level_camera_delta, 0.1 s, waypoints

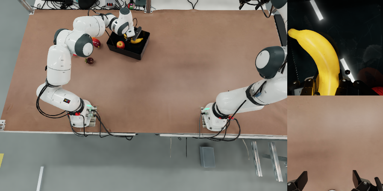R 602 694 717, 2 100 -7, 100 -2 -6, 89. L -127 1153 845, 3 100 6, -47 6 -88, 37. Camera 1176, -1 96 27, 100 1 0

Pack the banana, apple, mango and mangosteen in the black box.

L501499504502504500463
